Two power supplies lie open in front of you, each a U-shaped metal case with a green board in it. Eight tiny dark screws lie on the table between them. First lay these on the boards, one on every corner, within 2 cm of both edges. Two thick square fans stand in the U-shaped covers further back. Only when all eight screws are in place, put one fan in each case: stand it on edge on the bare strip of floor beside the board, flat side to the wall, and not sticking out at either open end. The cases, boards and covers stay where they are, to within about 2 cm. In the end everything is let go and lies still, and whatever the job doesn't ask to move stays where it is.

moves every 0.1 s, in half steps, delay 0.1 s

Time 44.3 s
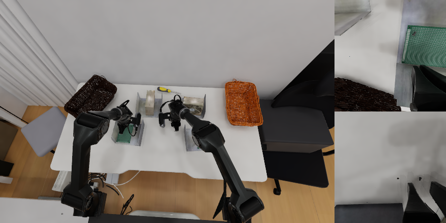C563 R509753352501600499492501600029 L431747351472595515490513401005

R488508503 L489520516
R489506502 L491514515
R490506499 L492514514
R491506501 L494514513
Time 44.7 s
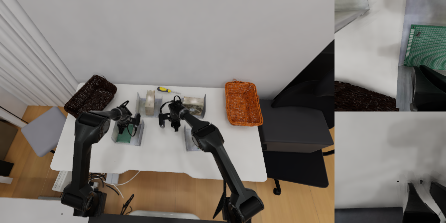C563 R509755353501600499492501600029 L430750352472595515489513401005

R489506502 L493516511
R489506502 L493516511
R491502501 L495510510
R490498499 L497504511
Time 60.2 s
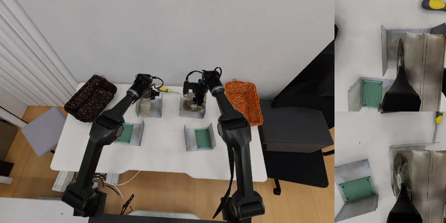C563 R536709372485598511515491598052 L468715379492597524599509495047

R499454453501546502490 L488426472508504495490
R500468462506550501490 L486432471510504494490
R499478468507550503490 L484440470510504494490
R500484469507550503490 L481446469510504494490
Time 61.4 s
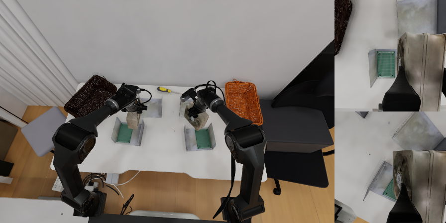C563 R537710351499599516582491556052 L454705350494597523599509487047

R500502474506550501490 L487520480513500494490
R500504474506550501490 L493528485513500494490
R501506471507550503490 L499526494513500494490
R500508469507550503490 L501520502512500493490
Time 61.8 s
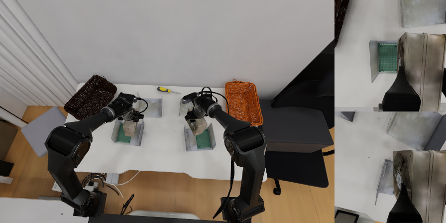C563 R537714344505599516595490531052 L450713343493597523599510487047

R500510469506544501490 L505514508510500494490
R500510469506538501490 L508514509510500494490
R501510471507524500490 L508516509510500494490
R499510472506514501490 L506522506508500495490
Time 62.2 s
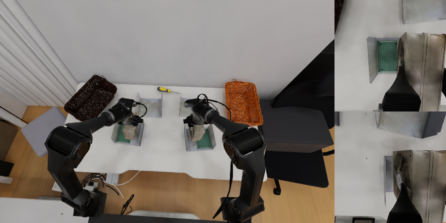C563 R537718337509599514599489510052 L450717341495597525599509487047

R498502485506506501490 L508514509508500495490
R498502489506502501490 L509514511507500496490
R497500492507500503490 L509512511507500496490
R499502491506500501490 L511514510507500496490
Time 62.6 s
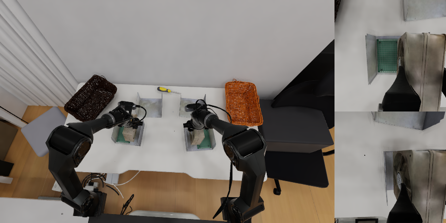C563 R538721334510598515599489507052 L449720340495597525599509487047

R499498494 L511510510507500496490
R498498497 L512508511507500496490
R498498497 L512506511507500496490
R498500497 L514506510506500494490
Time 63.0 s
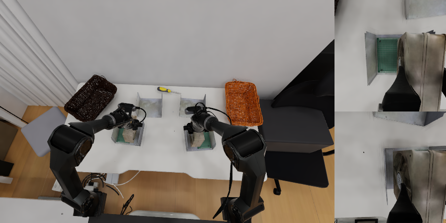C563 R538723331510598515599489507052 L448723339494597525599509487047

R497500495 L514506510506500494490
R496498498 L514506510506502494490
R498494501 L515502512507500496490
R499492506 L513498513507500496490
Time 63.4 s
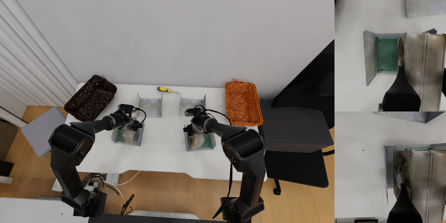C563 R538724330510598515599489507052 L448724338495597525599509487047

R499490506 L514496515507500496490
R499490506 L516496514504502495490
R499490506 L516496514504502495490
R499490506 L513496513504502495490
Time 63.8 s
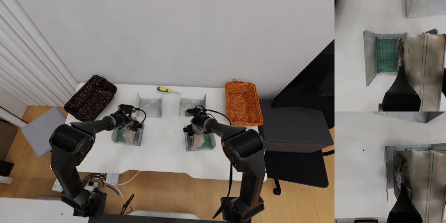C563 R538724330510598515599489507052 L448724339495596526599509488047

R499490506 L512494511
R499492503 L508494509
R499496503 L504496507
L501498502
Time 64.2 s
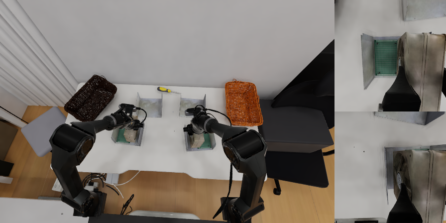C563 R538723331509598517599489507052 L450724340497596528599507487047

hold
hold
hold
R491504501 L507504500
R483508499 L514508500501498502490
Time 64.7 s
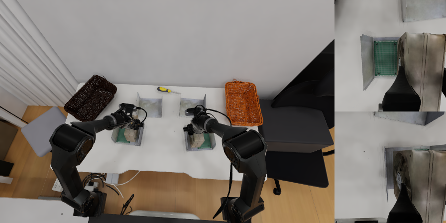C563 R537723331509598517599489507052 L450724340497596528599507487047

R479516501501500502490 L517516501
R480522503 L515520502
R486528504 L509522504
R492530503499498503490 L508522505501498502490
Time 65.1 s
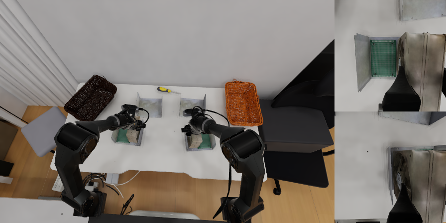C563 R535725330509598518599490507052 L453727340496596527599508488047

R495524503 L505516504
R499522503 L502514503
R502524499 L501514502
R503528498 L501514502503498501490
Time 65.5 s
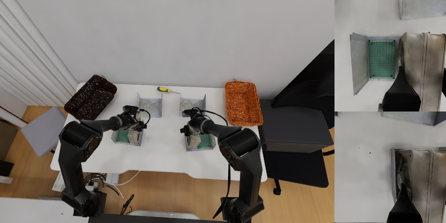C563 R533728331507598519599492508052 L453730340495596528599508488047

R505528497 L501516502
R507528496 L500518500
R507524496 L499514498
R505518497 L499508498
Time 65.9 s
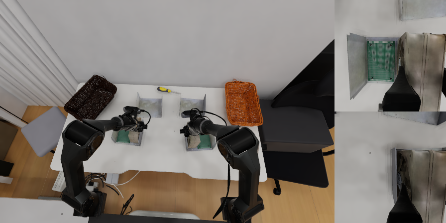C563 R533730331507598519599491509052 L454732341495596529599509489047

R504514495 L498504497
R504512495 L498504497
R505512497 L498504497
R505512497 L498504497
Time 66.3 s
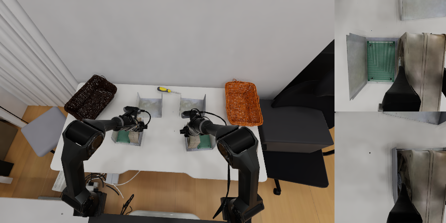C563 R533731331507598519599491509052 L454732341495596529599509489047

R505510497 L498504497
R503506498 L498504497
L498504497
L498504497
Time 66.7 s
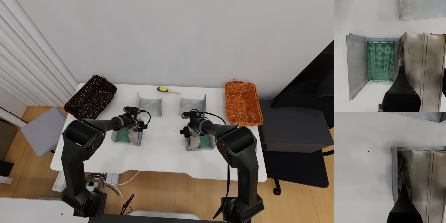C563 R533732331507598518599491509052 L454732341495595529599509489047

L498504497
L498504497
L498502497
L498502497
R502500499500500500538 L498502497498500501540
R502500499500500500538 L498502497498500501540
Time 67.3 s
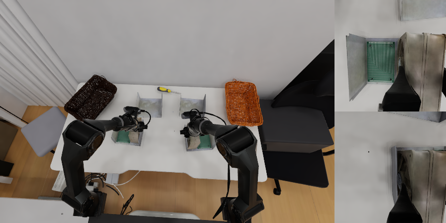C563 R534732331507598518599491508058 L454732341495595529599509489053

R502500499500500500531 L496502498498500501536
R501500497500500500512 L498500501500500500516
hold
hold
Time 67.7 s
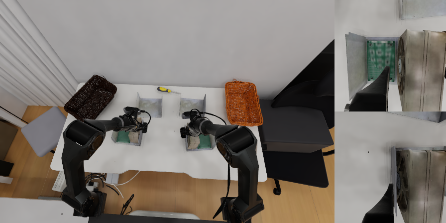C563 R534732331507598518599491508089 L454733341495596529599509489089

hold
hold
R502478499 L498482501
R507458496499500498500 L496464500
R521430489 L496438493
